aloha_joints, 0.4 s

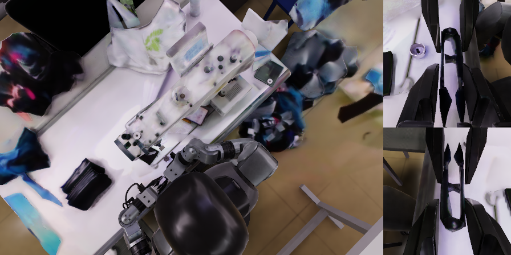R joints -15 -11 50 -33 -29 45 62, 104 87 55, -9 79 -61, 99 10 -1, 22. L joints 23 52 4 -17 -16 -15 -71, 102 124 57, 4 -86 -50, -100 -5 0, 22. Camera 147 -59 792, 5 -4 -100, -66 -75 0
[0.403, 0.910, 0.065, -0.299, -0.286, -0.269, -1.237, 0.27, -0.267, -0.195, 0.876, -0.580, -0.503, 0.792, 1.081, 0.27]

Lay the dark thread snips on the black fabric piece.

[0.403, 0.909, 0.065, -0.299, -0.286, -0.268, -1.237, 0.19, -0.267, -0.195, 0.876, -0.580, -0.503, 0.792, 1.081, 0.52]
